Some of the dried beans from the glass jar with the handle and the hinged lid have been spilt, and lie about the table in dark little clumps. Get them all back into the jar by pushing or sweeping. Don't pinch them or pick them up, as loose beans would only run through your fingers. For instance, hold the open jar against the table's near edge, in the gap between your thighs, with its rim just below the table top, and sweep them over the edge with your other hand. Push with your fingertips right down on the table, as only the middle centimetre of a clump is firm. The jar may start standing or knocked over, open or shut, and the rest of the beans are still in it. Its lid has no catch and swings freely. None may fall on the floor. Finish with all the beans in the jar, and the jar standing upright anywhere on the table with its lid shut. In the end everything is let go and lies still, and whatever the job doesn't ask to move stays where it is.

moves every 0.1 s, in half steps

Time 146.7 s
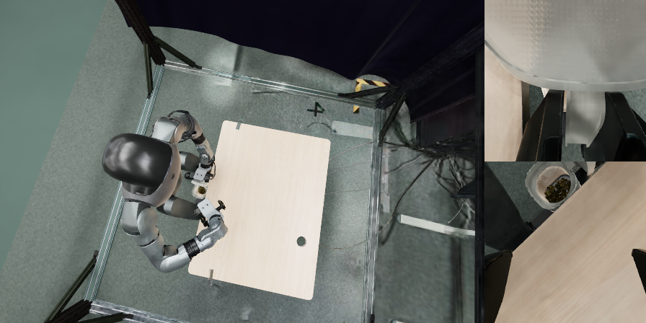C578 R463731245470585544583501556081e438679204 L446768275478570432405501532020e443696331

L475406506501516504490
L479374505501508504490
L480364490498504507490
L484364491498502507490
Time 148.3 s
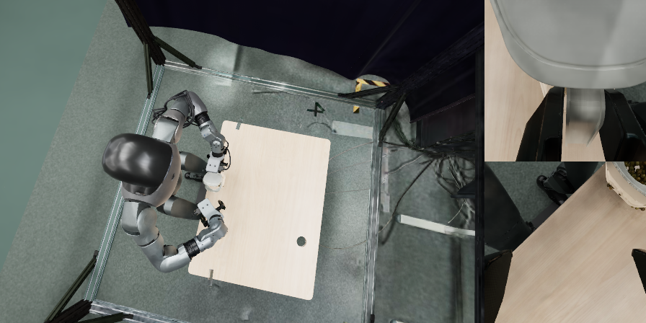C578 R463731245470585544583501556081e438679204 L468734282487574434402501521020e449680346

L518548515460496514490
L506548513460500512490
L494538513461502511490
L489530512463504510490
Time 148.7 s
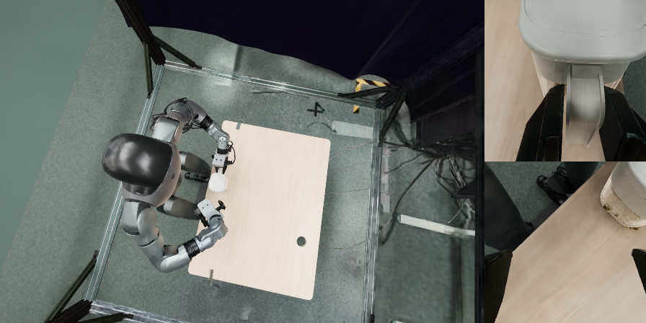C578 R463731245470585544583501556081e438679204 L471740282486554417402501518020e447687341

L487524513478504510490
L488522515492504507490
L486520515502504506490
L487518511502504506490
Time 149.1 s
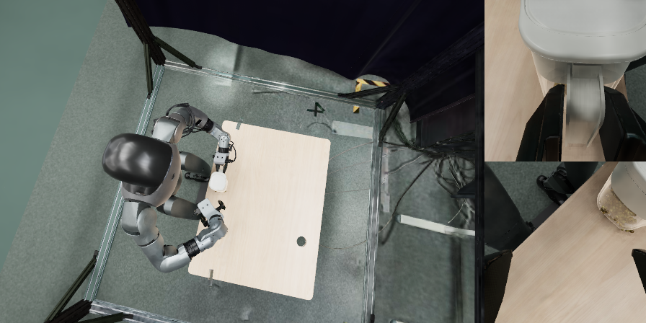C578 R463731245470585544583501556081e438679204 L471743282485547413401500517020e447691337

L486514509501506504490
L487512511503506503490
L485510511504506505490
L485510511506504504490
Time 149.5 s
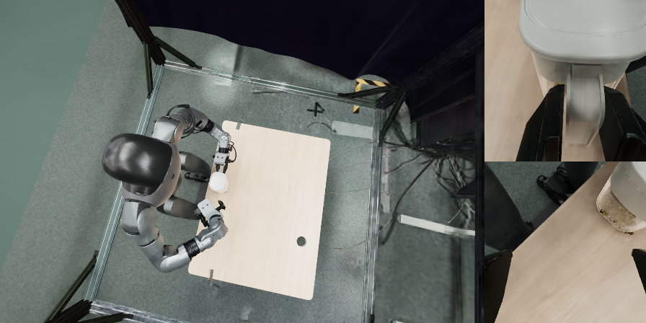C578 R463731245470585544583501556081e438679204 L472743282485546412402502518020e448692336

L485510511506504506519
L485510511506504506519
L487510511506504506516
L491510510506502504500
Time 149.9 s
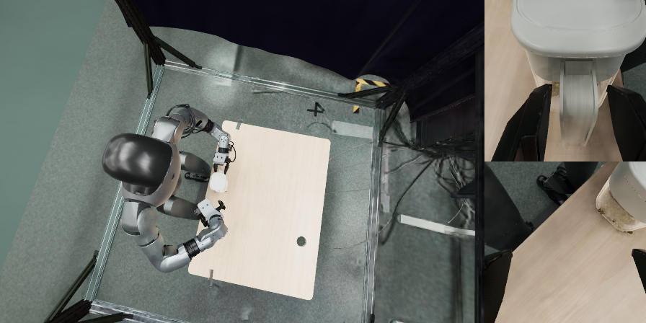C578 R463731245470585544583501556081e438679204 L470744283483546413402500519037e448692336

L494508508
L497504505
L499502503
L503486522
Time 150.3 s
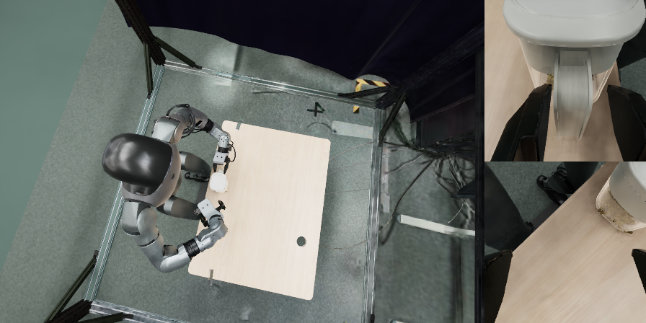C578 R463731245470585544583501556081e438679204 L470745284482548414402499520038e447690338

L508468542
L515424552497498499540
L517390545493498498540
L515412520493498498531
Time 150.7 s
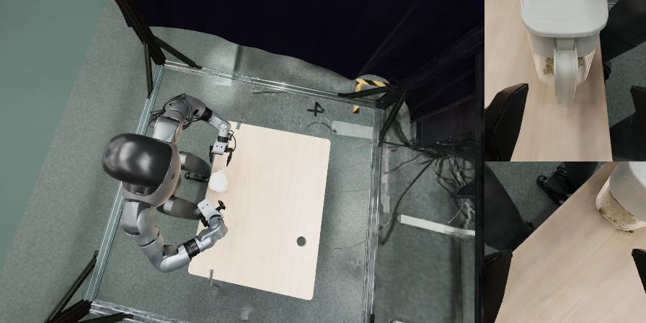C578 R463731245470585544583501556081e438679204 L470734294481550415402497520074e446683345

L515450495490498497512
L511482488493498498500
L508492497
L508494497
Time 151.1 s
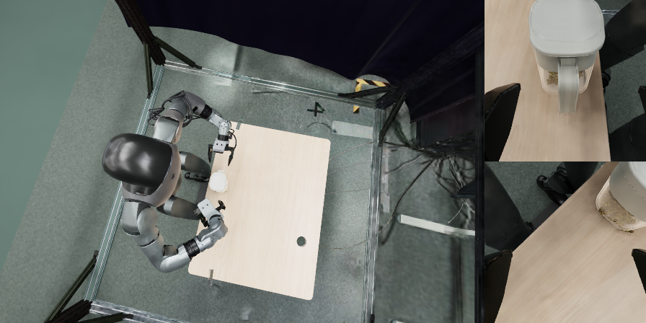C578 R463731245470585544583501556081e438679204 L471730293481548414402498520081e446680347

L508494497
L506496498
L504498499
hold
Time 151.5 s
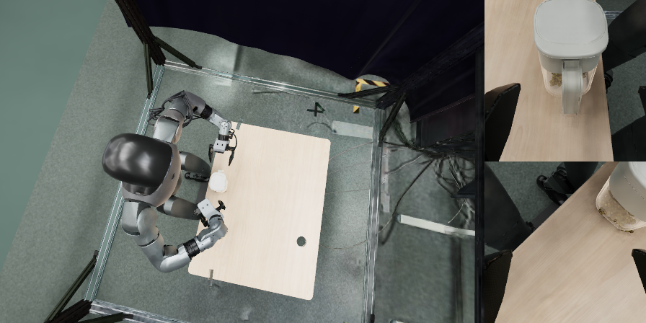C578 R463731245470585544583501556081e438679204 L472730293482547414402499520081e446680347

hold
hold
hold
hold
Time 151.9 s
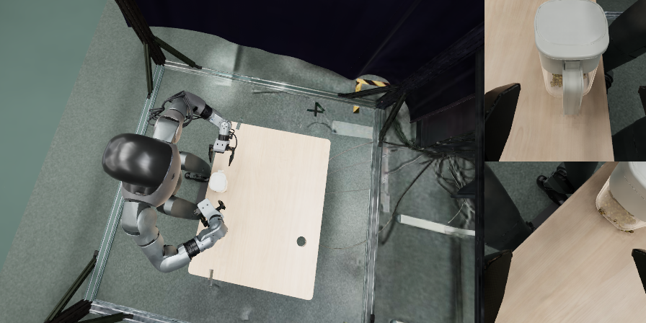C578 R463731245470585544583501556081e438679204 L472730293482547414402499520081e446680347

hold
hold
hold
hold
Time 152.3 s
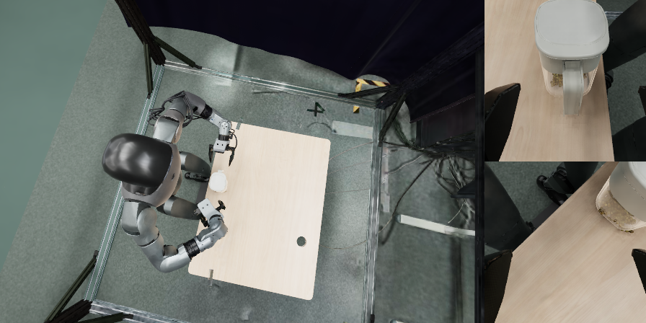C578 R463731245470585544583501556081e438679204 L472730293482547414402499520081e446680347

hold
hold
hold
hold
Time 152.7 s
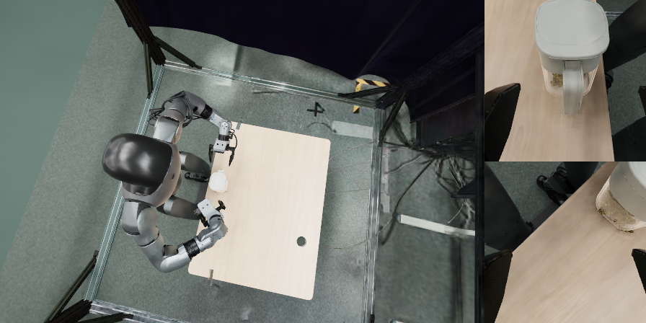C578 R463731245470585544583501556081e438679204 L472730293482547414402499520081e446680347

done
